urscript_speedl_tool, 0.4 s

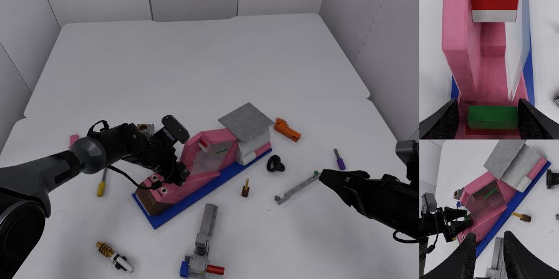R 208 423 260, -52 47 71, 70 72 3, 24. L -76 593 402, 39 86 33, 61 2 -79, 49. Camera 688, 0 77 64, 100 0 0

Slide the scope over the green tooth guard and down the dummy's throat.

speedl(in_tool([0.000, 0.000, 0.000, 0.00, 0.00, 0.00]), a=5) # right
rq_move(193) # right
speedl(in_tool([0.017, 0.058, -0.122, -0.02, 0.11, -0.10]), a=5) # left
rq_move(128) # left
